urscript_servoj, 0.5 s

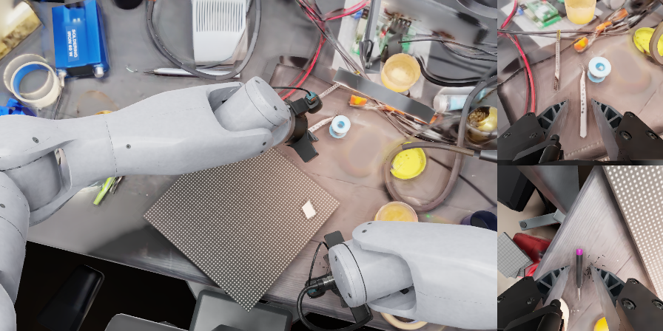R joints -16 -42 -41 -122 2 46 35, 181 -146 15, -1 1 -100, 85 53 0, 32. L joints 46 -66 -11 -81 -66 43 18, 437 -32 11, 36 -35 -87, -70 -72 0, 37. Camera 105 -6 875, 27 6 -96, 24 -97 0
servoj([-0.2865, -0.7306, -0.7109, -2.1352, 0.0272, 0.7988, 0.6115]) # right
rq_move(157) # right
servoj([0.8111, -1.1435, -0.1869, -1.4170, -1.1476, 0.7434, 0.3140]) # left
rq_move(142) # left

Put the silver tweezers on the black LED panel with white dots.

servoj([-0.2854, -0.7270, -0.7129, -2.1360, 0.0270, 0.7986, 0.6115]) # right
rq_move(255) # right
servoj([0.8138, -1.1410, -0.1862, -1.4206, -1.1449, 0.7355, 0.3105]) # left
rq_move(255) # left
